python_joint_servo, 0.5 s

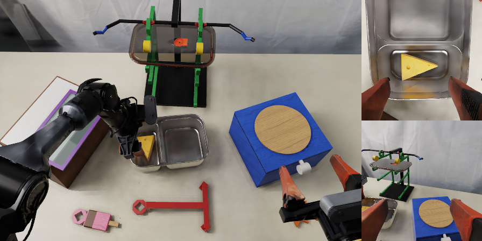R joints 13 18 -28 -2 25 2, 189 -250 328, 97 20 -17, 20 -98 3, 89. L joints -18 113 -83 -19 58 70, 365 93 91, 4 -26 -96, -99 -14 0, 79. Camera -20 -20 849, 50 0 -86, 1 -100 0
right.servo_j([0.223, 0.317, -0.491, -0.031, 0.431, 0.031])
right.gripper.move(0.089)
left.servo_j([-0.306, 1.972, -1.454, -0.323, 1.013, 1.229])
left.gripper.move(0.079)

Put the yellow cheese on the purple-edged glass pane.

right.gripper.move(0.090)
left.servo_j([-0.323, 2.015, -1.415, -0.351, 0.926, 1.233])
left.gripper.move(0.080)
